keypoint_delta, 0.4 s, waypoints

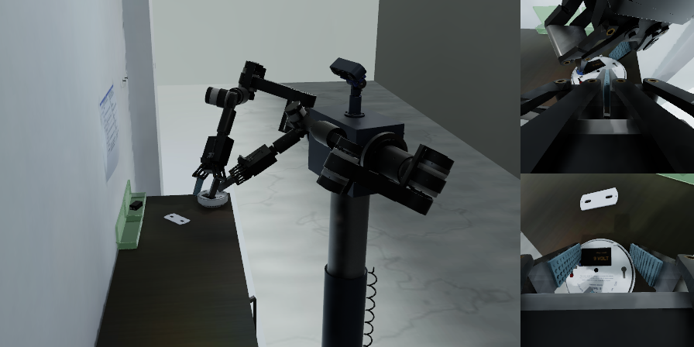R -188 757 1865, -27 79 -55, -72 22 66, 69. L -132 741 1898, -82 53 -20, -23 0 97, 0. Base. Head 0 40. Camera 793, 0 34 94, 100 0 0

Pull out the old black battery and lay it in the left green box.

R489499510513482488525503477 L500500500503504501503504501 B500500500
